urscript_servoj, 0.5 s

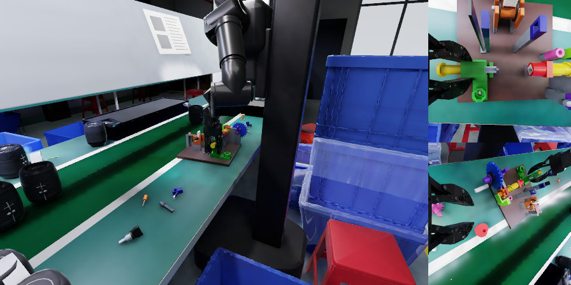R joints 37 -118 47 -123 -37 -27 -11, 145 -310 191, 23 52 -82, 91 -42 -1, 36. L joints 23 39 -52 -131 -56 62 -55, 98 114 63, 2 -20 -98, -99 -10 0, 33. Camera -341 1039 533, 40 -83 -38, -90 -43 0
servoj([0.6454, -2.0535, 0.8138, -2.1541, -0.6527, -0.4675, -0.1960]) # right
rq_move(168) # right
servoj([0.4078, 0.6760, -0.9033, -2.2932, -0.9727, 1.0780, -0.9596]) # left
rq_move(175) # left

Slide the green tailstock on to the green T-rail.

rq_move(166) # right
servoj([0.3923, 0.6416, -0.9075, -2.2263, -0.9775, 1.0735, -0.9480]) # left
rq_move(173) # left
